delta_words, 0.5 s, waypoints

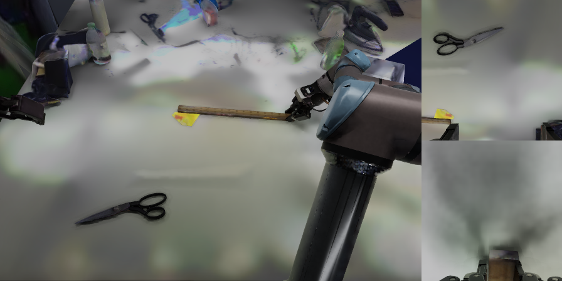R 296 824 770, -52 85 5, -9 1 -100, 31. L -370 422 386, 2 89 46, -100 1 3, 88. Camera 842, 0 79 62, 100 0 0

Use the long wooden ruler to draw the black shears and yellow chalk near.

R right 1 near 15 ccw 4 tipright 1 close 30 L open 1
